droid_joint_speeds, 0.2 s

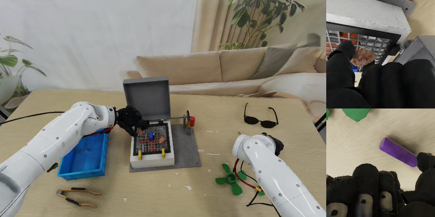R joints -81 -58 69 -89 -84 59 53, 463 -379 45, 29 8 -95, -28 96 0, 39, tips -23 -106 223, -16 -165 199, -1 -115 125, 6 -114 112, 16 -123 108. L joints 49 -60 -41 -61 62 -42 -5, 525 115 101, -28 -32 -90, 77 -64 -1, 24, tips -6 127 208, 5 156 191, 0 121 121, 2 119 99, 18 123 95. Camera 87 -23 721, 68 5 -74, 1 -100 -5

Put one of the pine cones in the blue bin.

[0.00, 0.00, 0.00, 0.00, 0.00, 0.00, 0.00, 0.55, 0.000, 0.000, 0.000, 0.000, 0.000, 0.000, 0.000, 0.000, 0.000, 0.000, 0.000, 0.000, 0.000, 0.000, 0.000, -0.01, 0.13, -0.11, -0.34, -0.31, -0.01, -0.41, 0.97, 0.000, 0.000, 0.000, 0.000, 0.000, 0.000, 0.000, 0.000, 0.000, 0.000, 0.000, 0.000, 0.000, 0.000, 0.000]
